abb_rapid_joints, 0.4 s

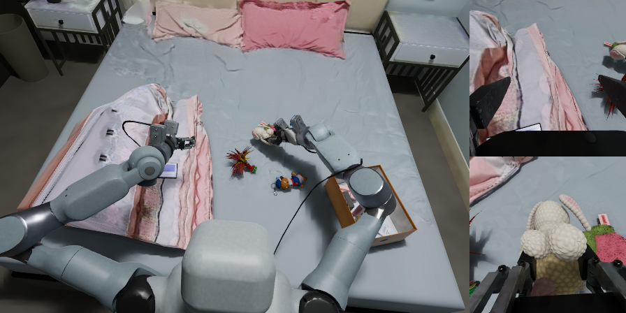R joints -138 -60 76 57 98 -9 -37, 739 -102 75, 43 63 -64, 83 -56 0, 40. L joints 112 21 -100 -123 -139 30 -56, 551 226 286, 82 -8 -57, -11 -99 -1, 101. Camera -95 -9 1115, 56 3 -83, 8 -100 2
T_ROB_R: MoveAbsJ [-138.3,-60.4,76.2,57.2,98.5,-8.9,-37.3], vmax, fine, tool0;
T_ROB_R: g_MoveTo 39.7;
T_ROB_L: MoveAbsJ [111.9,20.7,-99.9,-123.4,-138.9,29.9,-56.1], vmax, fine, tool0;
T_ROB_L: g_MoveTo 101.4;

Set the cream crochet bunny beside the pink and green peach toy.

T_ROB_R: MoveAbsJ [-141.0,-67.9,79.7,52.0,106.0,-15.2,-25.2], vmax, fine, tool0;
T_ROB_R: g_MoveTo 0.0;
